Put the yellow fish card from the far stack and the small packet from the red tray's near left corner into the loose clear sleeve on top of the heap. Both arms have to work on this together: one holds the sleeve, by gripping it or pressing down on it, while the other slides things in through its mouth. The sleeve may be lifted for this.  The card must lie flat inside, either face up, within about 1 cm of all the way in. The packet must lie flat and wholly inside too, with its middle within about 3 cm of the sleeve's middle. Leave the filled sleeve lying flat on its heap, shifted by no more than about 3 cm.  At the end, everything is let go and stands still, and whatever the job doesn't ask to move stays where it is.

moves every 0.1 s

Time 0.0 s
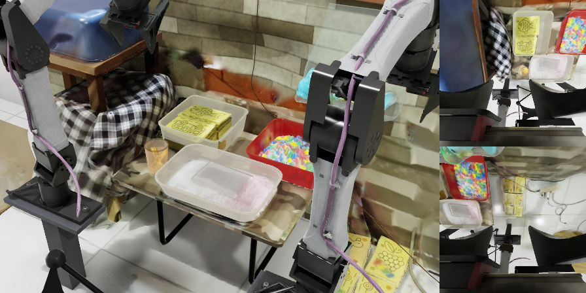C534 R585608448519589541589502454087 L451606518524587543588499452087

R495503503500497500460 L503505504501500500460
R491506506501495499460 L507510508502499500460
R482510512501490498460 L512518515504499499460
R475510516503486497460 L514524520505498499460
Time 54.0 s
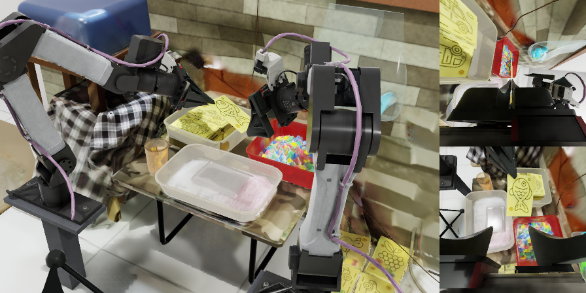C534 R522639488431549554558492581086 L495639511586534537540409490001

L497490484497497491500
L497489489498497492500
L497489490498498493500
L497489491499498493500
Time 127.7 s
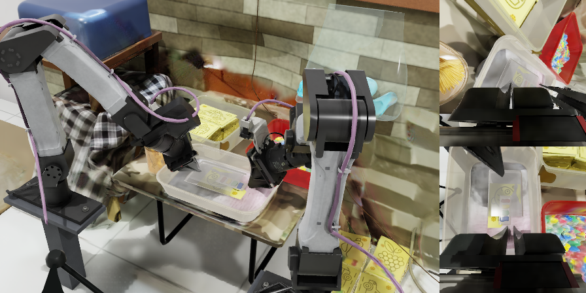C534 R518674477430557543547493588013 L487673488542567562585447500000

R484512494495500512500 L499505498
R485512494494500511500 L499505498
R488513493493500508500 L499505498
R488513493492500506500 L499505498
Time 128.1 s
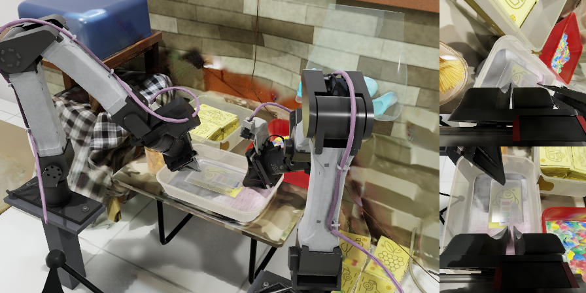C534 R515673478425549544548494588013 L487673488542566562585447500000

R488513494493501505500 L499505498
R489513495493501505500 L499505498
R488513495492500504500 L499505498
R488513495492500503500 L499505498
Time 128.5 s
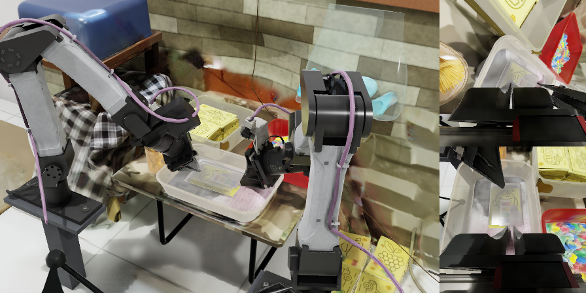C534 R513673479423546545549495587012 L487673488542566562585447500000

R489513495493500502500 L499505498
R492513494493500502500 L499505498
R494513494493500501500 L499505498
R495513493493500501500 L499505498
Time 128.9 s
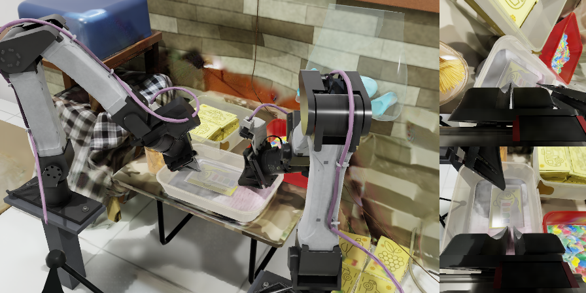C534 R512673479423545545548496587012 L487673488542566562585447500000

R495513493493500501500 L499505498
R495513493493500501500 L499505498
R495512494493500500500 L499505498
R496511494494500500500 L499505498
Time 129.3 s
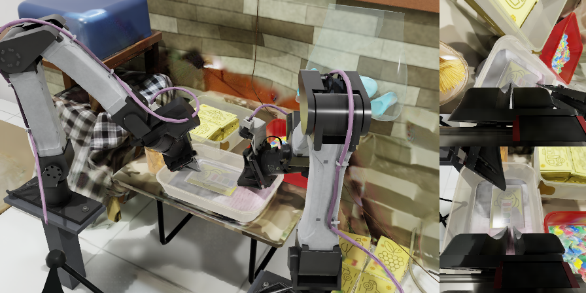C534 R512674479422545544548497588012 L487673488542567562585447500000

R497511495494501499500 L500505498
R497511495494501499500 L500505498
R498511495494501499500 L500505498
R499507494495501499500 L500505498
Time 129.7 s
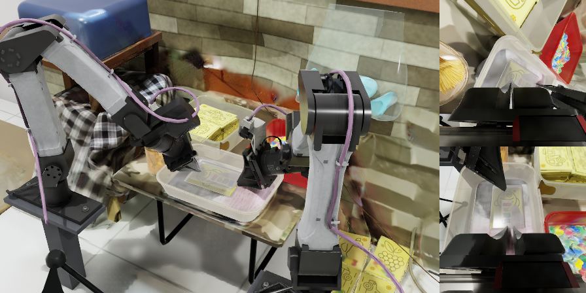C534 R512674479422545544548498588012 L487673488542566562585447500000

R500504494495501499500 L500505498
R502500494495501499500 L500505498
R504496493496501499500 L500505498
R506492495 L500505498
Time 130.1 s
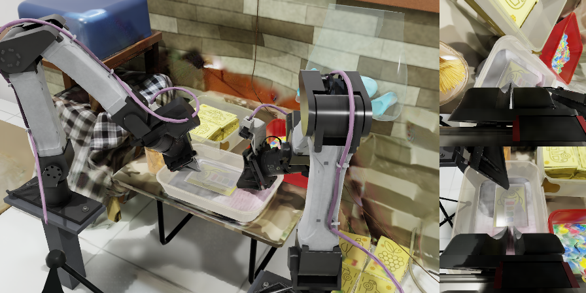C534 R511674476422547541548502588012 L487673489542566562585447500000

R507489498 L500505498
R508480501 L500503498
R509471504503500498500 L500501498499500500500
R508465509506500498500 L502496498499500498500
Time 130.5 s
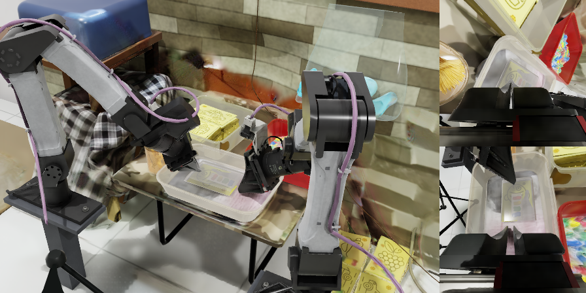C534 R512672471422550537548510587012 L487673489542566562585447500000

R507459516510500499500 L503491498499500496500
R506467516510500499500 L504486498500500494500
R505476514509500499500 L506481498500500492500
R504482512508500499500 L507477499500500492500
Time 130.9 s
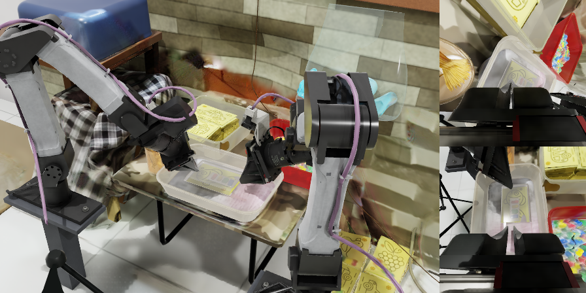C534 R513667473422550539548508587012 L485672488542567562585447500000

R504483511507500499500 L509474499500500491500
R504483511507500499500 L511471500500499490500
R504483511507500499500 L512473501500499490500
R504485510507500499500 L513473501500499491500
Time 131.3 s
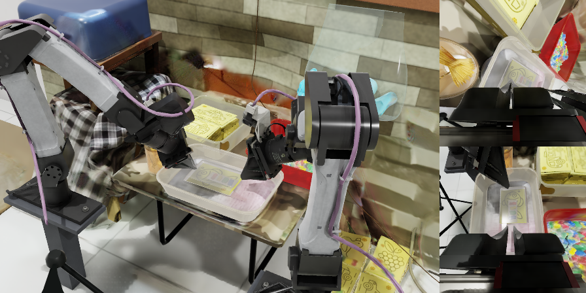C534 R514664474423549540548504587012 L484670488542567561585447499000

R502491506504500500500 L513472502501499491500
R501497502 L514469502501498490500
L516466503501498489500
L517466503501498489500
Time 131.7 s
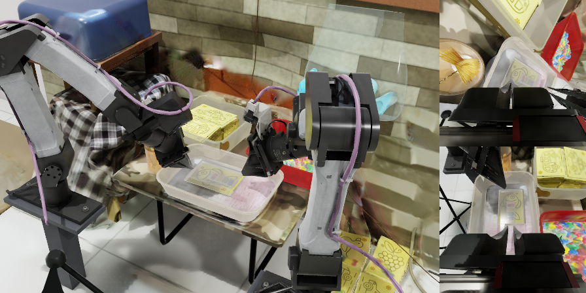C534 R514663475423548542548502587012 L482670488541568561586449499000

L520467503501498488500
L521467503501498488500
L521468503501498488500
L521468503501498488500
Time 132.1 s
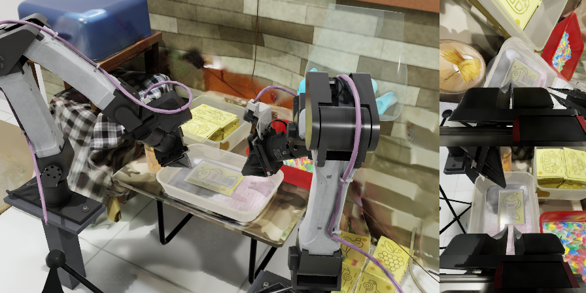C534 R514663475422548541548502588012 L482669488541568561586449499000

L521468503501498488500
L517474503501498489500
L510485502500498493500
L505493502500498496500
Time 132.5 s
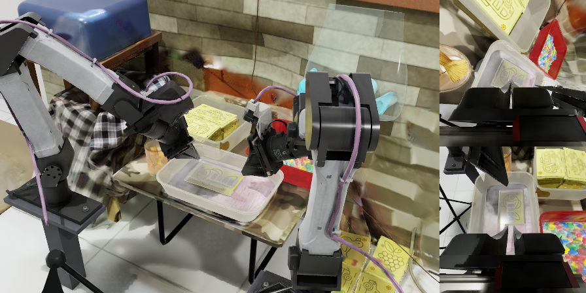C534 R514663475422548541548502588012 L486663488547564561582442498000

L503496502
L502497502
L501498501
hold
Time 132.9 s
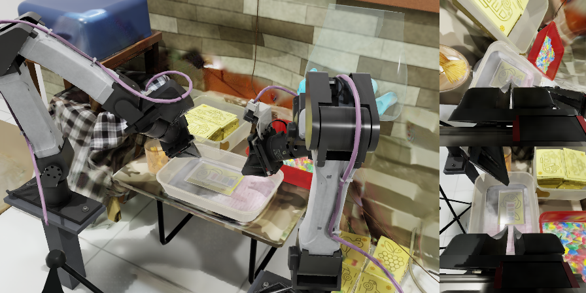C534 R514663475422548542548502588012 L487662488547563562581441500000

hold
hold
hold
R500498504499503499488 L497491498500500500540
R500497507499507499488 L493483495500500500540
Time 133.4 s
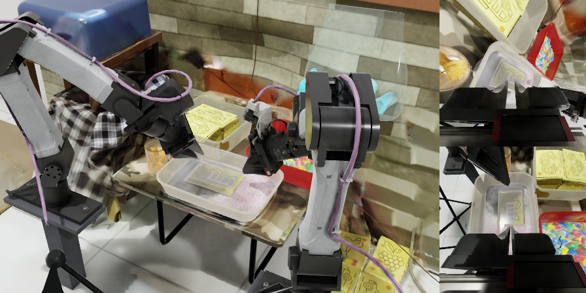C534 R514662476423547543549501587001 L486661488546563562581441500028

R500495511498513499500 L488472491500500500540
R501496511495517499500 L486466488500501500540
R500500507492518499500 L487466486500501499540
R501504507490520499500 L485468484500501498521
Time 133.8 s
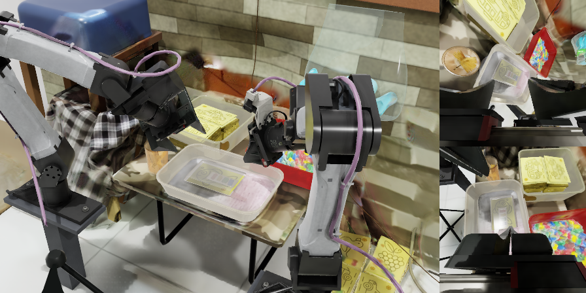C534 R514659481429547553560500580000 L481649486546563562581441500084

R501504508491521498500 L480471482500501499505
R502503509492521498500 L479473483
R503500513493524498500 L483476485
R505497517493527498500 L485480487
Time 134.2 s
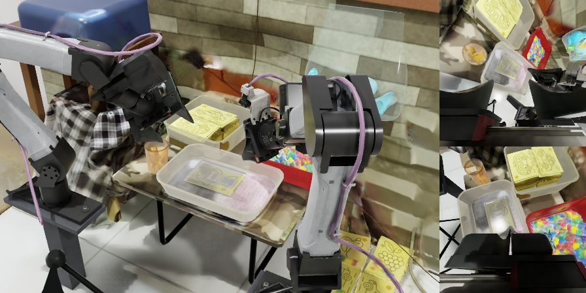C534 R514659484440552561573504568000 L474640481547563562581441499087

R505493520494529498500 L490490491
R506490523494531498500 L496496495
R507492522494532497500 L499501497
R509495522494532497500 L498503497
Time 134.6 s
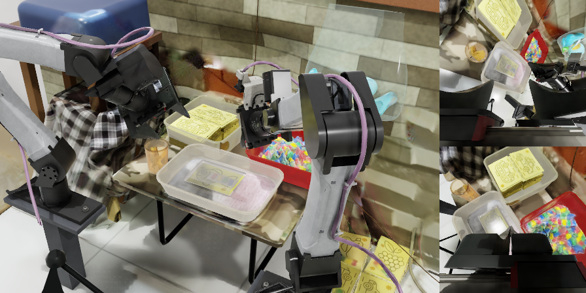C534 R513653491458554572588504548000 L473637480547562562579439501087

R510499521493532497500 L498504496
R510502520492533497500 L499504497
R510502522493533497500 L500503499
R511501525495533497500 L500503500
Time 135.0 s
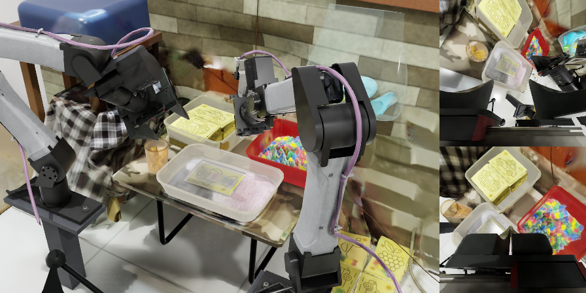C534 R514651498479560577597505523000 L472637479547562562579439500087

R514506532496531497500 L500503500
R516511538496529497500 L500502500
R516514536496525497500
R516516536496522497500
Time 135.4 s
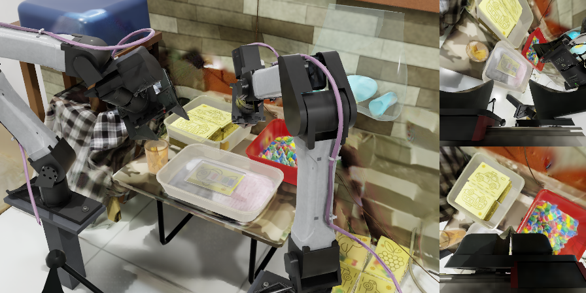C534 R516652510498564577600504500000 L472638479547563562580440500087

R516516537497521497500
R514516536497519497500
R518522531498516497500
R522527528498512497500
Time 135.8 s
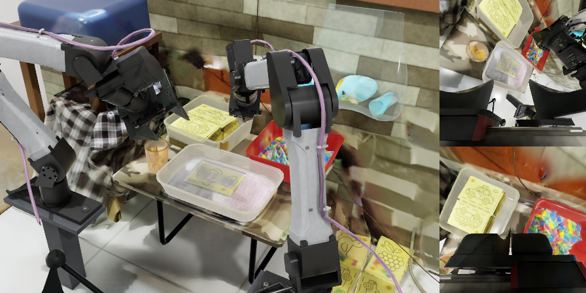C534 R518656522508565575599503487000 L472638479547563562580440500087

R523530525498509497500
R521531525499507497500
R513526519499505497500
R506521514498504497500
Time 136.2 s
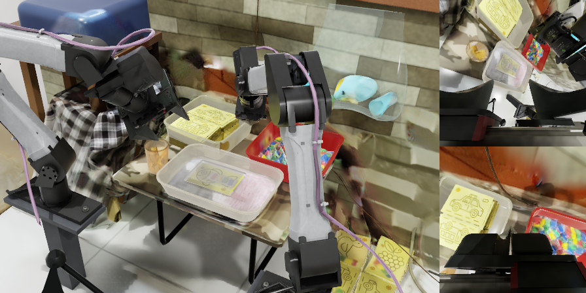C534 R523663530512565575598503482000 L472638479547563562580440500087

R500515509498503497500
R497511507498502497500
R495511504498503497500
R492513503498503497500
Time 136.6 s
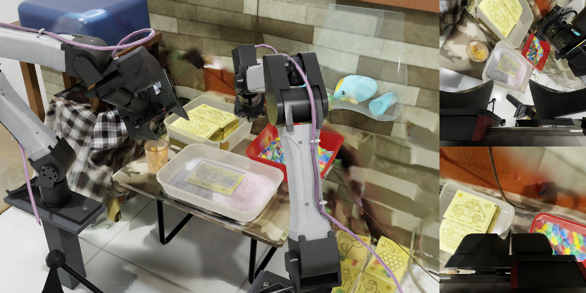C534 R522662534512564576598504482000 L472638479547563562580440500087

R493514502497503496500
R491515501497503496500
R492514499497502497500
R493514497497502498500
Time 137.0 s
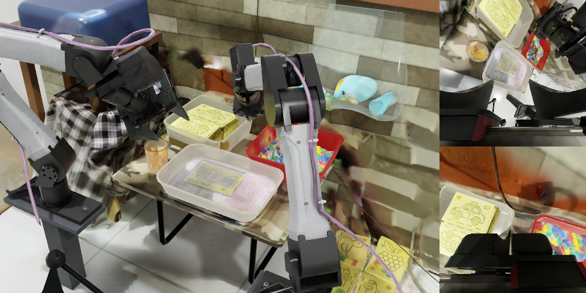C534 R522662535514564575598502480000 L472638479547563562580440500087

R495514494497502499500
R498514493497502499500
R500514491497502498500
R501514490497501498500
R503514488497501498500
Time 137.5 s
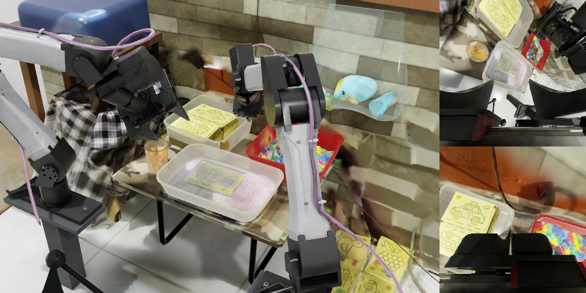C534 R522663535514564575598502480000 L472638479547563562580440500087

R505512486497501499500
R503509488498501499500
R502504490
R502499493
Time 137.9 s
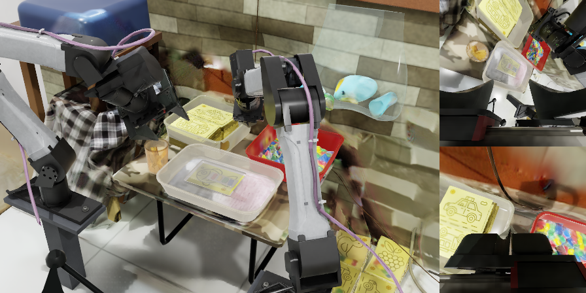C534 R522666533513566574598502481000 L472638479547563562580440500087

R502499492
R502498493
R502498492
R502498494
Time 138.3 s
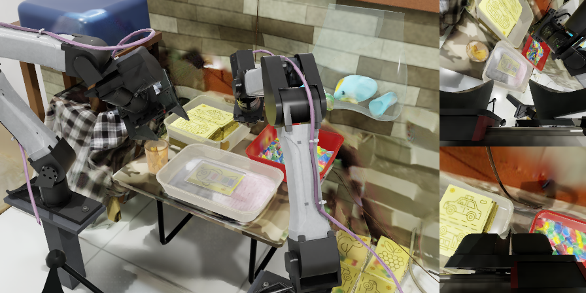C534 R522666532513566574598502481000 L472638479547563562580440500087

R501499496
R501501498
R502502499
R502501499
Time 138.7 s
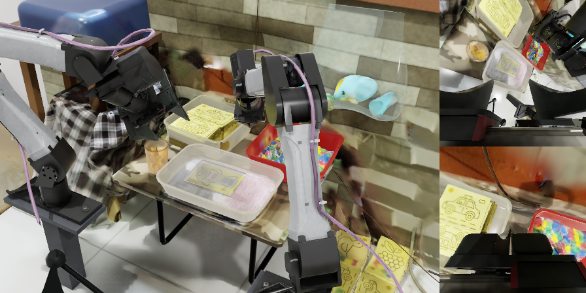C534 R523665531515566574598501480000 L472638479547563562580440500087

hold
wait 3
R498500503
R497501506
R495500510
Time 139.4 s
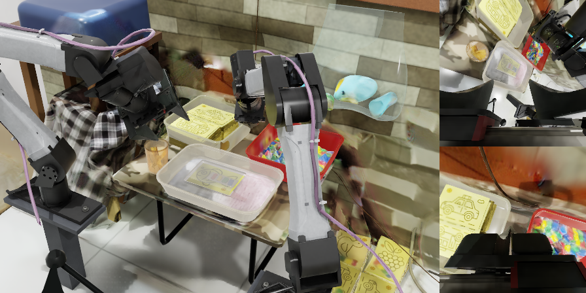C534 R523665531516566574598500479000 L472638479547563562580440500087

R493501513
R493501514
R491509511
R489516508497499499500
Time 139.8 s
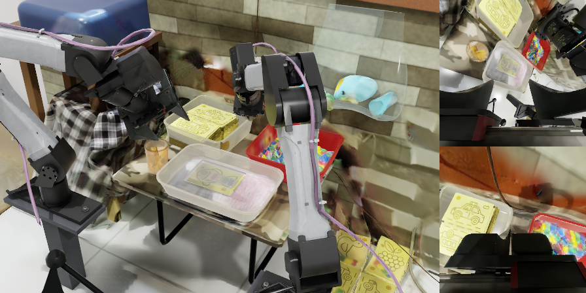C534 R522661534516564576598501479000 L472638479547563562580440500087

R488517509496499499500
R487515509497499499500
R489513509
R486513509
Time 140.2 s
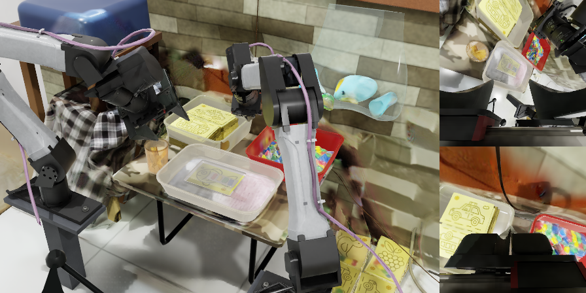C534 R521662535518564574597499478000 L472638479547563562580440500087

R484514509
R484514508
R483515507498498502500
R482515507498498502500
